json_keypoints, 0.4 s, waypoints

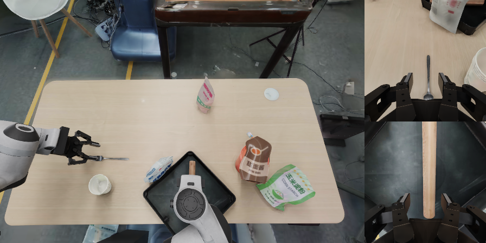R 237 -47 79, 0 -2 -100, 2 -100 2, 51. L 412 354 102, 4 -69 -72, -100 -7 0, 43. Camera 235 -23 903, 38 3 -92, 7 -100 0
{"right": {"points": [238.0, -44.4, 199.1, 236.8, -11.7, 78.3, 238.0, -83.0, 80.1]}, "left": {"points": [407.2, 436.6, 188.6, 380.9, 351.7, 102.1, 443.4, 355.8, 101.8]}}

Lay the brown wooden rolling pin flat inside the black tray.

{"right": {"points": [230.4, -49.4, 244.0, 229.5, -14.2, 123.9, 231.9, -85.3, 124.1]}, "left": {"points": [407.1, 436.7, 188.6, 381.0, 351.8, 102.1, 443.3, 355.8, 101.8]}}
